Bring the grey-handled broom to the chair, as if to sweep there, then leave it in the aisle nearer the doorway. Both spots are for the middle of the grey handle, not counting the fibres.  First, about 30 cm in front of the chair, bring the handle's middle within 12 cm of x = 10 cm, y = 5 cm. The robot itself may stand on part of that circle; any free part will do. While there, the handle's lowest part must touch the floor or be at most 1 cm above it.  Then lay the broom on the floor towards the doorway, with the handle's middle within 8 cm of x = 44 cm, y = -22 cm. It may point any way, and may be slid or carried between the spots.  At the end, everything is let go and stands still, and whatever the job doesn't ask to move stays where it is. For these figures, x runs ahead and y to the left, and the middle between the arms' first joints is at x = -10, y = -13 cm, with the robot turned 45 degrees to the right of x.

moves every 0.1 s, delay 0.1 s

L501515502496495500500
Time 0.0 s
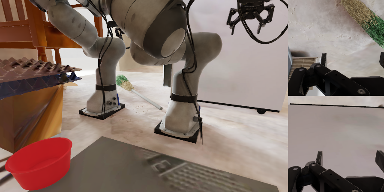C517 R608486422520588542410500543087e500483346 L471487548522588543410501544087e417444408

L502530504492489500500
L502528506493491501500
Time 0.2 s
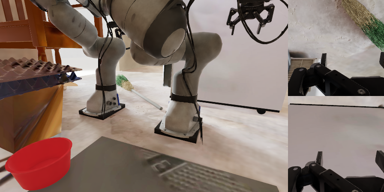C517 R608486422520588542410500543087e500483346 L471493548519590539407504537087e419441410

L503524507493491501500
L501528504491489500500
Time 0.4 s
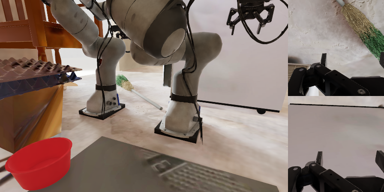C517 R608486422520588542410500543087e500483346 L472497549517592536405505531087e422437413

L502526504493491500500
L503525507494491500500
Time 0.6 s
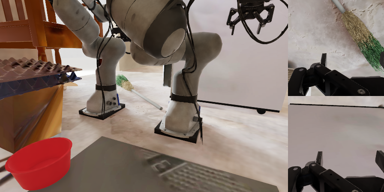C517 R608486422520588542410500543087e500483346 L472504550514594531403506524087e424434416

L502528504492488500500
L502527504493491501500
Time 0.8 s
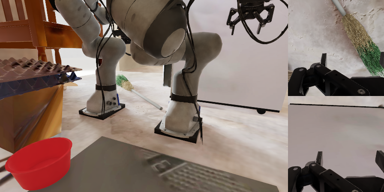C517 R608486422520588542410500543087e500483346 L472509550511596526401508515087e427430421

L504526507494491500500
L502527505492489500500
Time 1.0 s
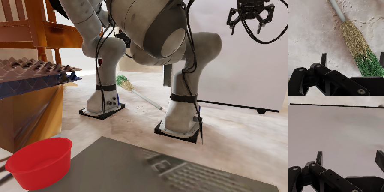C517 R608486422520588542410500543087e500483346 L473514552510597523401508508087e430426426

L501526505492492501500
L503526508493491500500
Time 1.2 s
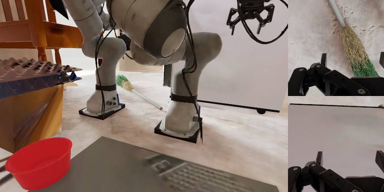C517 R608486422520588542410500543087e500483346 L473521553508598517400507501087e433423431

L502527505492488499500
L502526504493491500500
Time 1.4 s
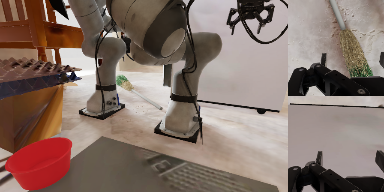C517 R608486422520588542410500543087e500483346 L473526553507599512401508492087e436420438

L504526507493492501500
L503527506492489500500
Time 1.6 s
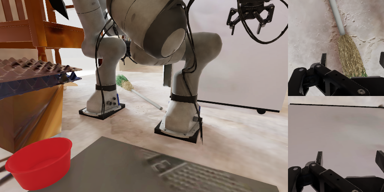C517 R608486422520588542410500543087e500483346 L474531554506599508401507486087e439418445

L501526504493491500500
L503525507494492500500
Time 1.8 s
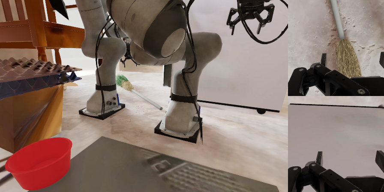C517 R608486422520588542410500543087e500483346 L474538555506600502402506479087e441416451

L503522504493491500500
L503525505493491500500
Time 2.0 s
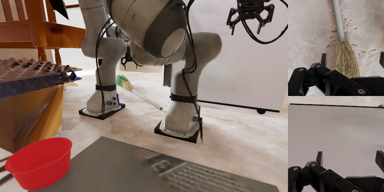C517 R608486422520588542410500543087e500483346 L475542555506600498404505472087e443416459

L502515505496495500500
L501510503497496500500
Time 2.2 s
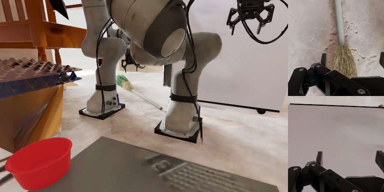C517 R608486422520588542410500543087e500483346 L475547556505600494405503468087e445415464

L501509501497496500500
L501513502496496500500
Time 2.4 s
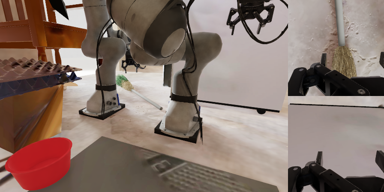C517 R608486422520588542410500543087e500483346 L475548556506600492406503465087e446416467

L502511504497496500500
L501508503498497500500
